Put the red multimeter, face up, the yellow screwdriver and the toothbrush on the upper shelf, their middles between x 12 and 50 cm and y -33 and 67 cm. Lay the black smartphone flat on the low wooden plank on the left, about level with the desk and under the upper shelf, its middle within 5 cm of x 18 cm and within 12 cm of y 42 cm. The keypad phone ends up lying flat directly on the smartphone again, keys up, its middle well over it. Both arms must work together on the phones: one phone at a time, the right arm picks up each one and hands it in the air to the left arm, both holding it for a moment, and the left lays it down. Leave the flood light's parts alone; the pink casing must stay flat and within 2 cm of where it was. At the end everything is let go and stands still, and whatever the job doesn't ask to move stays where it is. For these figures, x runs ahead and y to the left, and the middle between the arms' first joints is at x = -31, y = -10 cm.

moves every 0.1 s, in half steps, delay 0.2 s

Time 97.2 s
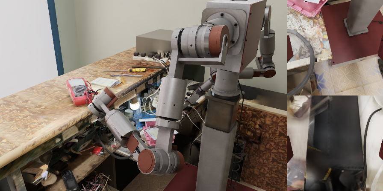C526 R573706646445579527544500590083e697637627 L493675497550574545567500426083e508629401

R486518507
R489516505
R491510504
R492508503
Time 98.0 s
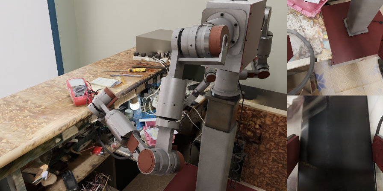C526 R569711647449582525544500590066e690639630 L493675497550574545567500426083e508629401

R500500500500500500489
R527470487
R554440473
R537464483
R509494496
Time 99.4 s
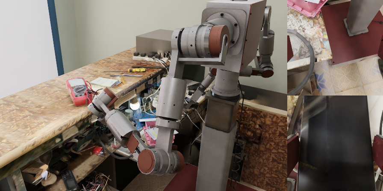C526 R578701634454588511538508592067e695637629 L493675497550574545567500426083e508629401

R534422374466456492490e477510498
R538422391471456496490e479508497
R536434416479462497490e482508498
R521458452487478499490e487504499
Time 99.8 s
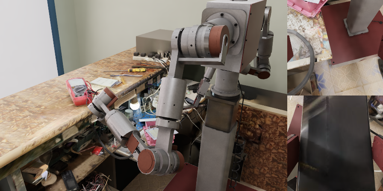C526 R585686608464590475510530595067e690639628 L493675497550574545567500426083e508629401

R506484484496492501490e496502501
R501498497
hold
hold
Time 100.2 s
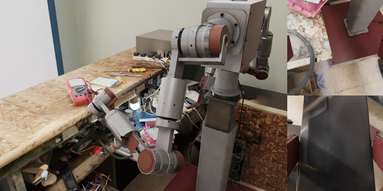C526 R588679599469588463497537593067e687640628 L493675497550574545567500426083e508629401

hold
R490502492498500501490e492504498
R459508467495498503490e466514492
R418512435491494508490e430526482
R382512403489488512490e397532472
R360510372488482515490e368532468
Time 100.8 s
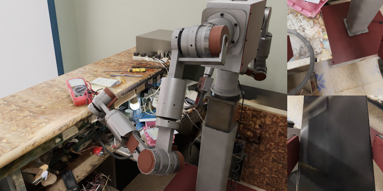C526 R582680594468586461495539592067e681642626 L493675497550574545567500426083e508629401

R347502347492476517490e347524465
R347496328499472520490e330510462
R356492320507468522490e325492461
R371490324516464523490e324476459
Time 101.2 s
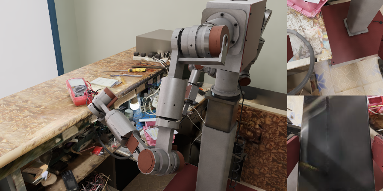C526 R552682565465580451477544587067e653647619 L493675497550574545567500426083e508629401

R389492341524464525490e335460458
R406494366528466527490e354450461
R421498392528470527490e376446462
R437502420527476523490e403450466
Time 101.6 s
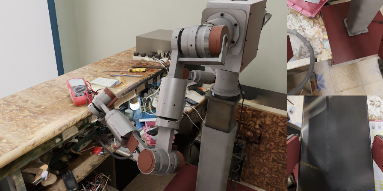C526 R526682530464580452448525582067e619642611 L493675497550574545567500426083e508629401

R451500448522482519490e430458474
R472498473513488513490e461476488
R490500492505496504490e486490497
hold
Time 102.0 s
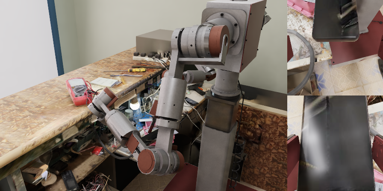C526 R514683515459582461433502575067e600633605 L493675497550574545567500426083e508629401

hold
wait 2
L518520517e511512512
L555550547499498498500e537532531
L563550554e542536534
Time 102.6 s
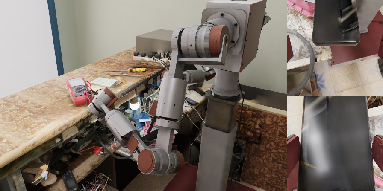C526 R513683514458582461433501574067e598632605 L494676497549574545567500426083e509630401

L533524528e521518517
L507504507
hold
hold
